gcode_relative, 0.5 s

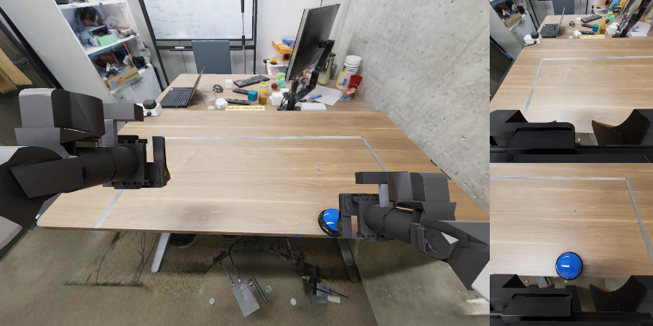R 286 -249 86, 61 0 -79, 1 -100 1, 74. L 343 257 219, 75 2 -66, 2 -100 -1, 73. Camera 98 28 532, 69 2 -73, 2 -100 -1

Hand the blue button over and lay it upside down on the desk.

T1 G91 G1 X24.3 Y4.2 Z-15.8 A-0.1 B-0.1 C0.1 S74.0
